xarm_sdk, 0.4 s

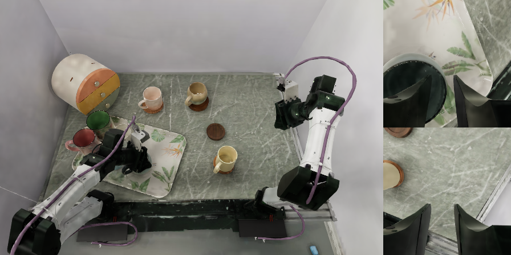R 276 -366 247, 50 26 -82, 45 -89 -1, 32. L 179 150 91, 38 -66 -65, -66 -68 31, 30. Camera -177 5 958, 51 -4 -86, -2 -100 4
right.set_servo_cartesian([276.0, -366.0, 247.0, -179.3, -34.5, 26.2])
right.set_gripper_position(297)
left.set_servo_cartesian([178.7, 150.2, 91.0, 154.9, -43.8, -26.1])
left.set_gripper_position(274)

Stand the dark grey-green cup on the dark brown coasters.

right.set_servo_cartesian([276.0, -366.0, 247.0, -179.2, -34.4, 26.2])
right.set_gripper_position(296)
left.set_servo_cartesian([178.8, 147.9, 90.3, 154.8, -43.9, -25.6])
left.set_gripper_position(0)
